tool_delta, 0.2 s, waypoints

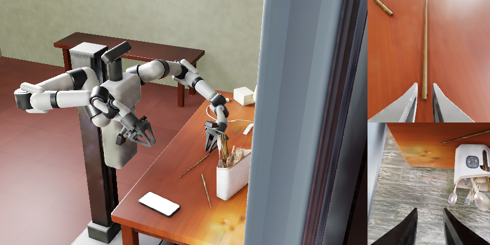R -121 880 1433, 70 63 -34, 39 7 92, 29. L 112 1102 1735, -46 65 -61, -80 0 60, 18. Base. Camera 1133, 0 49 87, 100 0 0

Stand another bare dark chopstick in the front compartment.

R500501500499500499501 L499498504500500500502 B500500501
